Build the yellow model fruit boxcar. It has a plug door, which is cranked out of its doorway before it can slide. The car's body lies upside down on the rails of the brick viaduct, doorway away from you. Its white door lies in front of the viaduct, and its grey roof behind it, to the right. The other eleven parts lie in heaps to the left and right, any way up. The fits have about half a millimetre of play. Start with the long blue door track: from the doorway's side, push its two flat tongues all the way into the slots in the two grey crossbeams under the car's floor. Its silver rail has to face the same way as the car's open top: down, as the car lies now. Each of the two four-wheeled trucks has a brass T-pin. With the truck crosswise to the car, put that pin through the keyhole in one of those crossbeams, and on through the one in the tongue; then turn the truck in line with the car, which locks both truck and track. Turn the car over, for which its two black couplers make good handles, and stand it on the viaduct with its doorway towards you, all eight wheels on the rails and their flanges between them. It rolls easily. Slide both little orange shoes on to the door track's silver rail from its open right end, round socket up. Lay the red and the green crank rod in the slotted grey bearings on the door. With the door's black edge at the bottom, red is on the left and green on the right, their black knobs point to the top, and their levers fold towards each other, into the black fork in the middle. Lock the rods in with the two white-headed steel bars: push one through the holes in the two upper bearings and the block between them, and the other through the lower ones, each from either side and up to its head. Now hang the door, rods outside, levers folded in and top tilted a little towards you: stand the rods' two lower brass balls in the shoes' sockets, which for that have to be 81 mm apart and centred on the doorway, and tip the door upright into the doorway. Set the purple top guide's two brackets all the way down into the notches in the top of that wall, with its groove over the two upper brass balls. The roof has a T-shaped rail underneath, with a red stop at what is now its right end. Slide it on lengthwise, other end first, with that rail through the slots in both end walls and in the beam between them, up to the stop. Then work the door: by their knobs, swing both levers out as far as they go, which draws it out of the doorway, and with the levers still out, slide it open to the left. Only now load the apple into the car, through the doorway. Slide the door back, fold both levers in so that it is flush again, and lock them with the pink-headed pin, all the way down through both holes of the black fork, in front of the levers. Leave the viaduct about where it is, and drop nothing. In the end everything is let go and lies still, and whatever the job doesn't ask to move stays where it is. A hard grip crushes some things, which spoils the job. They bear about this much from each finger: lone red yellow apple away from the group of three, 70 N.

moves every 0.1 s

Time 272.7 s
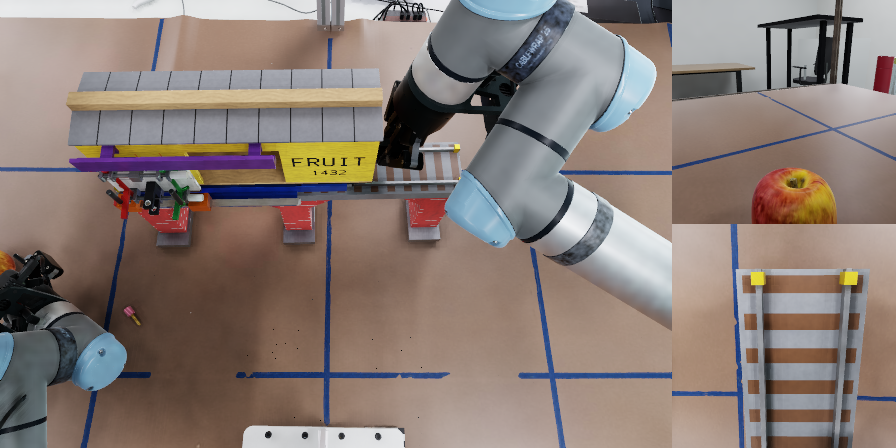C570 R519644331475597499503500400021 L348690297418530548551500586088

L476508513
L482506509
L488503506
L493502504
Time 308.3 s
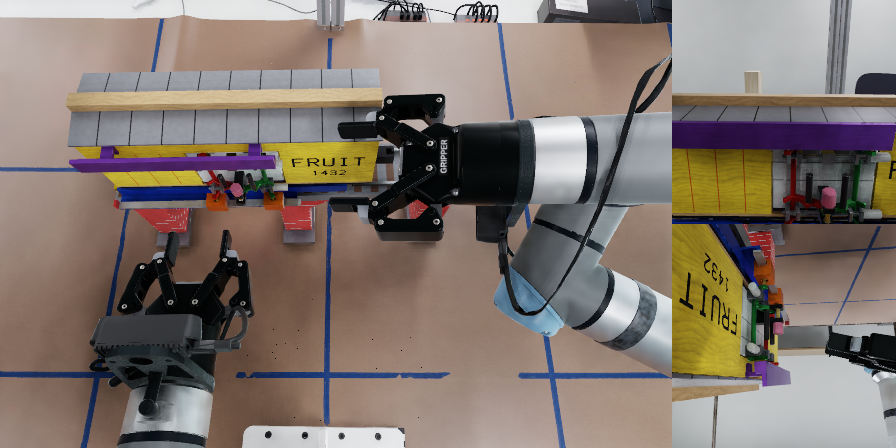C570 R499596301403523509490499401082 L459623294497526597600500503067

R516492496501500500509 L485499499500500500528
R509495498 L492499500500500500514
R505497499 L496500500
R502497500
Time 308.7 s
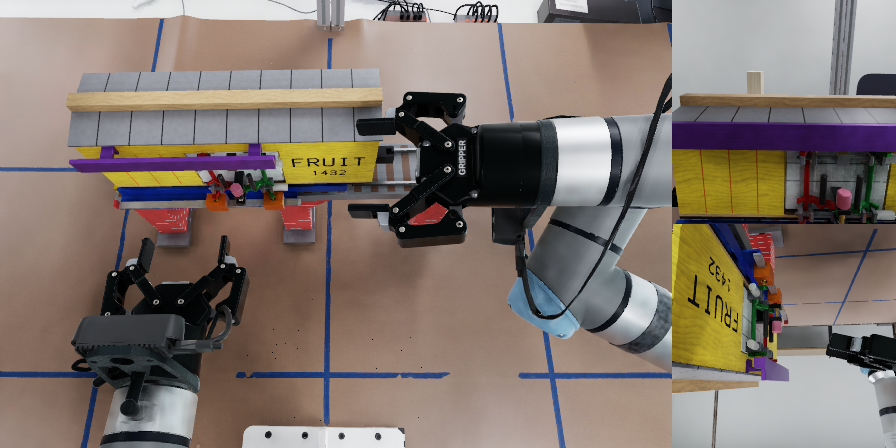C570 R502594300403523510490499401088 L456623294497526597600500503088

R501498500
hold
hold
hold
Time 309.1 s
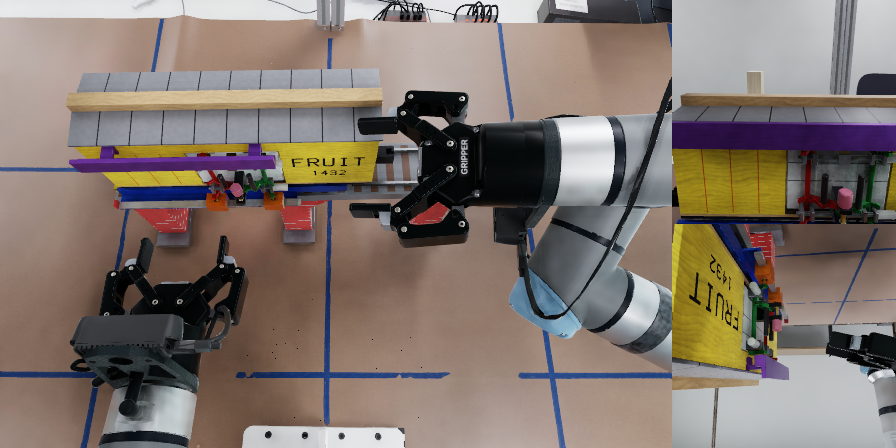C570 R502594300403523510490499401088 L456623294497526597600500503088

hold
hold
hold
hold
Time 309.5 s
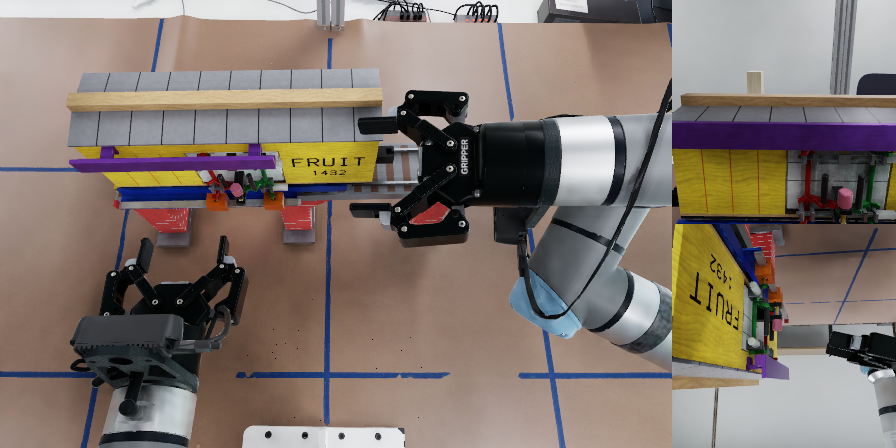C570 R502594300403523510490500401088 L456623294497526597600500503088

hold
hold
hold
hold
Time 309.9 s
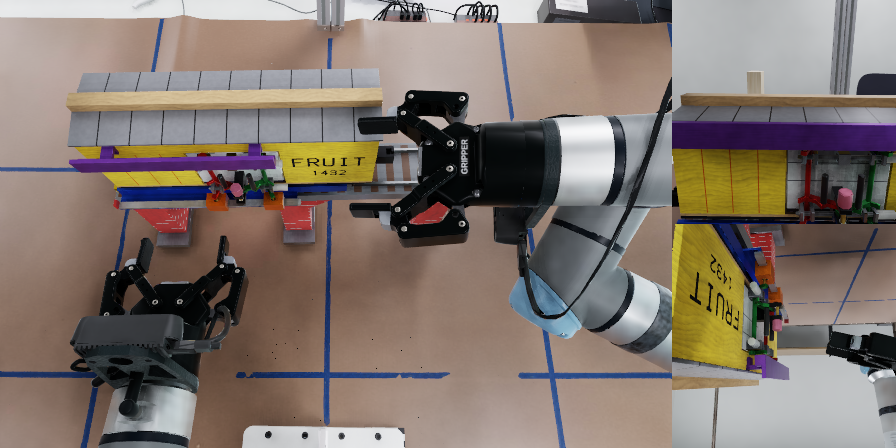C570 R502594300403523510490499401088 L456623294497526597600500503088

hold
hold
hold
hold
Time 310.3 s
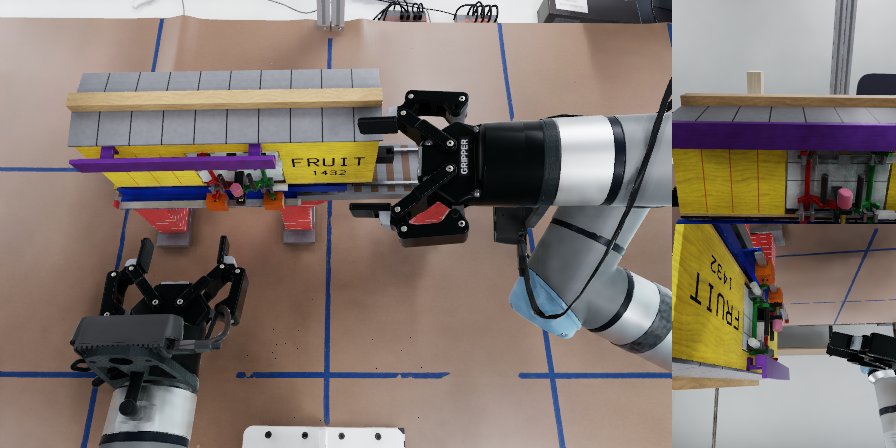C570 R502594300403523510490499401088 L456623294497526597600500503088

done
